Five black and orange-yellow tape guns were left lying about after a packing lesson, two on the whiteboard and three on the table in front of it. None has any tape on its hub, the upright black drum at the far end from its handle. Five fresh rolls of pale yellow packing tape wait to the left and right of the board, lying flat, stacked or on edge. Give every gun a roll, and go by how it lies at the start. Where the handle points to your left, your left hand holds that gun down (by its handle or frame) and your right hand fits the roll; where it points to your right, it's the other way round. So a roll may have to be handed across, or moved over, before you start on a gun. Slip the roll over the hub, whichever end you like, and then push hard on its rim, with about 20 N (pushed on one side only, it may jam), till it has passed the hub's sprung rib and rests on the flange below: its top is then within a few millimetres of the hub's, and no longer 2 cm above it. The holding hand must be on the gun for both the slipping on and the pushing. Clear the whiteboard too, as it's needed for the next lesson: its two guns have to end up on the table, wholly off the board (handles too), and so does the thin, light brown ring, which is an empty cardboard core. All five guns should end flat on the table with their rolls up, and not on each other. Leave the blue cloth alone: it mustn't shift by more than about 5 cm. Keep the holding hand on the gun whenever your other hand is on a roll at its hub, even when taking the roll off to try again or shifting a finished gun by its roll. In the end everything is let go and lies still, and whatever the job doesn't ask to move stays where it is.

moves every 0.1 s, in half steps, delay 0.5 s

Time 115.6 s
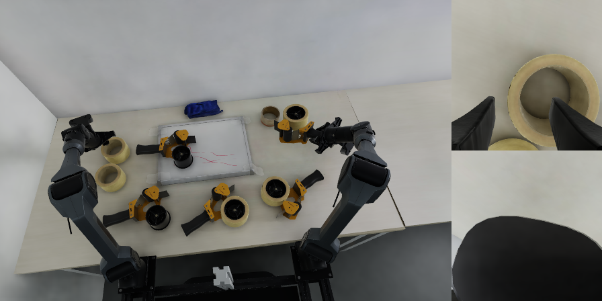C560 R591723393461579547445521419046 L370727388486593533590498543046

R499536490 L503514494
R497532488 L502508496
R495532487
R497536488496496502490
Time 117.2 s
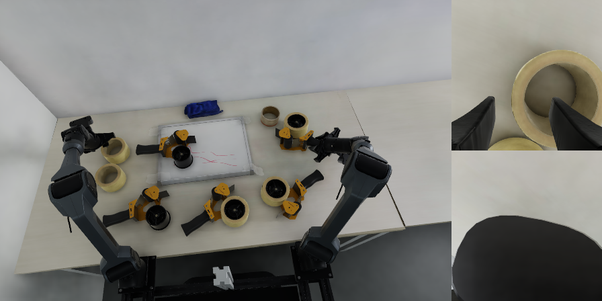C560 R593735392460577550444523420046 L370729387487594531591499542046

R489512489496492498490
R491506493498492498490
R491504493500492498490
R491504493500492500490
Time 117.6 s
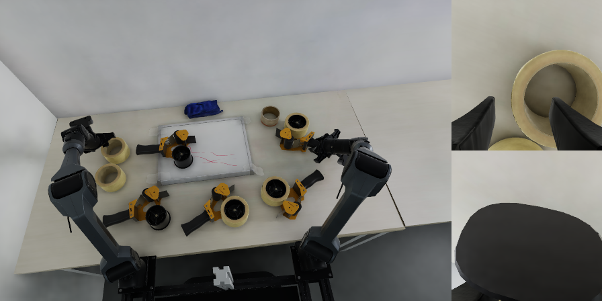C560 R594739392461578549442521421046 L370729387487594531591499542046

R491504493500492500490
R493502493500494500490
R493502493500494500490
R493504493
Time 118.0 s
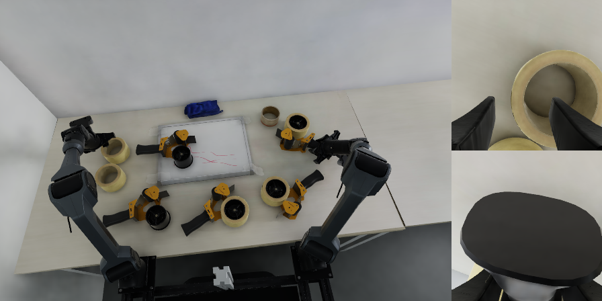C560 R594740392462579548442520421046 L370729387487594531591499542046

R493502493
R493502493
R493504493
R493502493
R493502493
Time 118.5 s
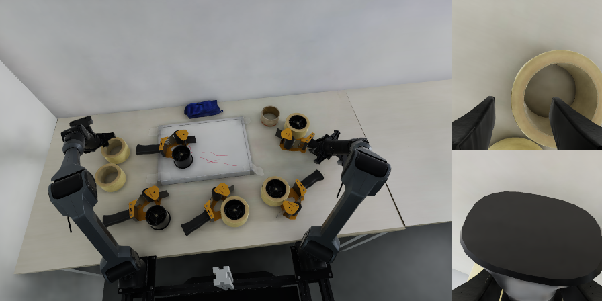C560 R594740392462579548443521421046 L370729387487594531591499542046

R495502493
R494502495
R496500498
R496500498
R496500498
R496500498
R496500498
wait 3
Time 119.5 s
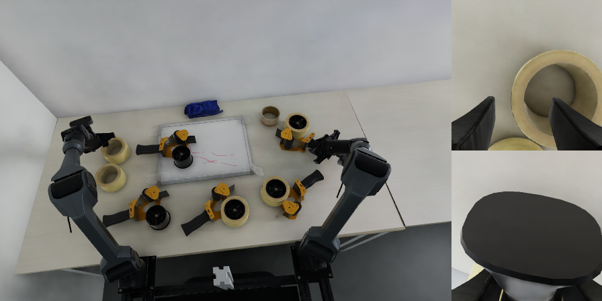C560 R594740392462579548443522420046 L370729387487594531591499542046

hold
R500498502498504502529
R500498502498504502529
R502498504500504502523
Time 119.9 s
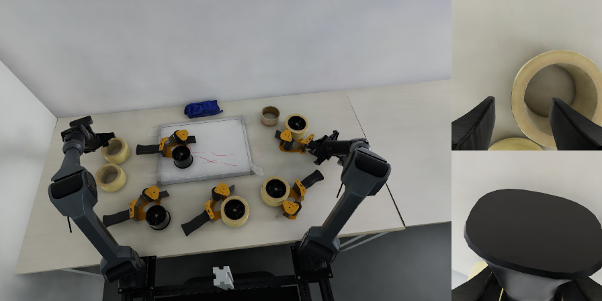C560 R594740391461579547446522419046 L370729387487594531591499542046

R517494514502514502505
R520492516504516500500
R520494516504514500500
R519494514502512498500
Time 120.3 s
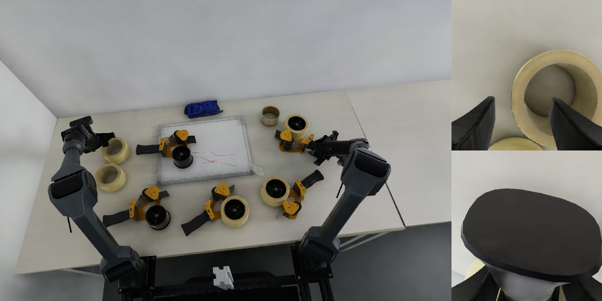C560 R592741389459580544450520416069 L370729387487594531591499542046

R519476512502510498500
R515458510502506498500
R511428507
R509406505
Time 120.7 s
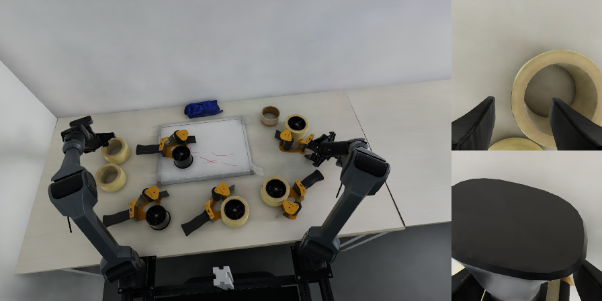C560 R591741389458579544449520416073 L370729387487594531591499542046

R508408501
R506420501
R506450499
R506472499
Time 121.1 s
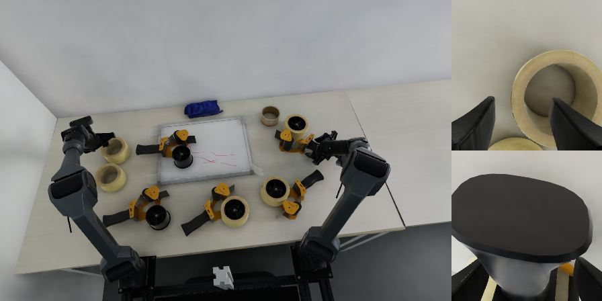C560 R592737391460579546445519419073 L370729387487594531591499542046

R506484499
R508486499
R508486501
R508488501
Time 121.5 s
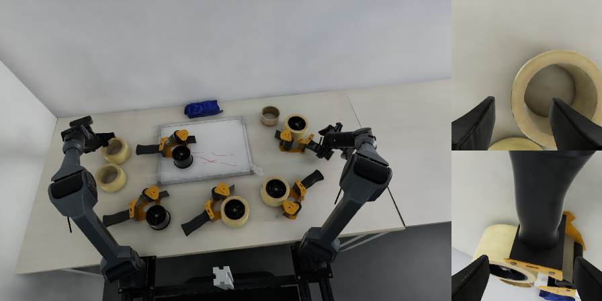C560 R592725391460579546445519419073 L370729387487594531591499542046

R506492501
hold
hold
hold
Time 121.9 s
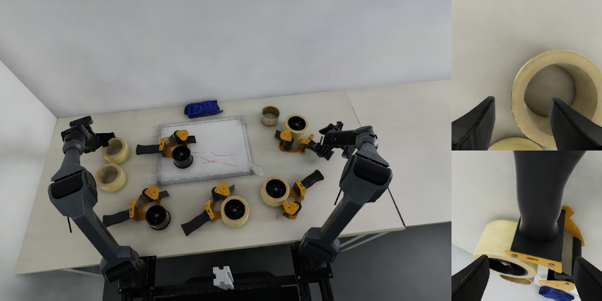C560 R592724391460579546445519419073 L370729387487594531591499542046

L496516500
L492532501500498500500
L492544501
L494552499
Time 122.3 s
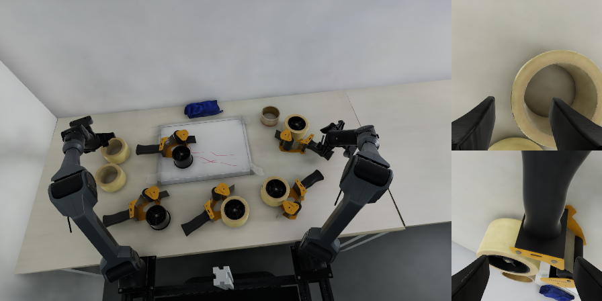C560 R593723391460579546446520419073 L370729387487594531591499542046

L496552500
L498550500
L498534500
L498520500
L498508500
